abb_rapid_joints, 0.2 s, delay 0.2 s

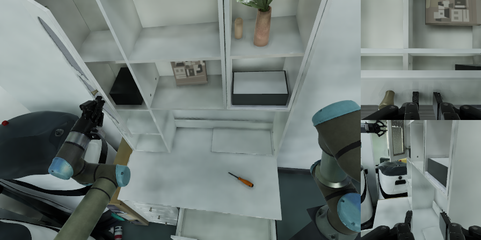R joints -2 -104 115 -29 -61 10, 261 -542 588, 53 81 -27, 84 -55 0, 40. L joints 71 -104 126 -203 -94 -89, 536 383 778, 92 -39 -1, 0 0 -100, 22. Camera -129 45 1388, 61 5 -79, -16 -97 -18
T_ROB_R: MoveAbsJ [-2.2,-104.4,115.2,-28.9,-60.8,9.8], vmax, fine, tool0;
T_ROB_R: g_MoveTo 39.7;
T_ROB_L: MoveAbsJ [71.1,-103.7,126.4,-203.3,-94.0,-89.4], vmax, fine, tool0;
T_ROB_L: g_MoveTo 21.6;

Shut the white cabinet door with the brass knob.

T_ROB_R: g_MoveTo 40.0;
T_ROB_L: MoveAbsJ [67.2,-101.1,124.7,-204.4,-89.5,-89.1], vmax, fine, tool0;
